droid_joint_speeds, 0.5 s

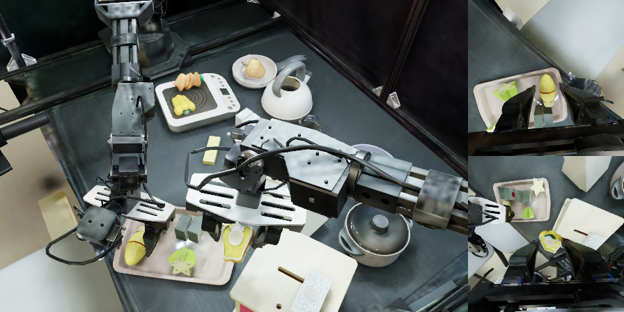R joints 27 -19 29 -1 71 69, -135 -218 181, -6 13 -99, 76 -64 -13, 46. L joints -23 43 -27 -10 55 29, -262 -70 36, -26 -24 -93, -67 75 0, 51. Camera -290 -471 723, 33 55 -77, 86 -51 0

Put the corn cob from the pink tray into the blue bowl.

[0.00, 0.00, 0.00, 0.00, 0.00, 0.00, 0.63, 0.00, 0.00, 0.00, 0.00, 0.00, 0.00, 0.14]
